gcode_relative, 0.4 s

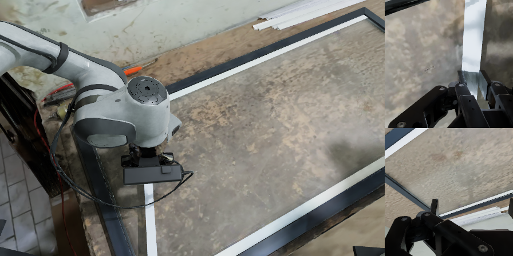R 344 -626 387, 48 -1 -88, 2 100 0, 88. L 219 83 53, -7 15 -99, -21 96 16, 22. Camera -54 -78 752, 52 6 -85, 8 -100 -2

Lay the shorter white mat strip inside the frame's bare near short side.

T2 G91 G1 X-25.6 Y30.7 Z-1.2 A1.7 B-0.5 C8.7 S0.0
